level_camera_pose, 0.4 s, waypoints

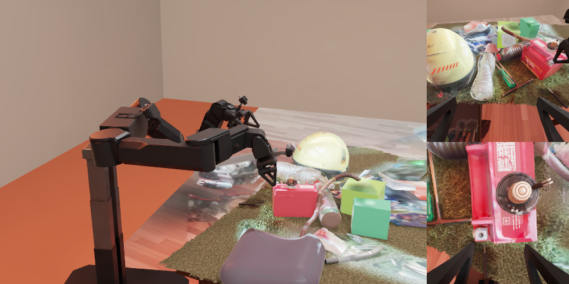R 221 726 1583, 36 93 -5, -12 -1 -99, 61. L 162 625 1878, 79 42 -45, -50 0 -87, 99. Base. Camera 853, 0 34 94, 100 0 0
R555681646536593495488499401061 L540656720579542455450500413099 B500500500

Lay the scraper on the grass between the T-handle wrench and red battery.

R539694653539592496490500401057 L540656720579542455450501413099
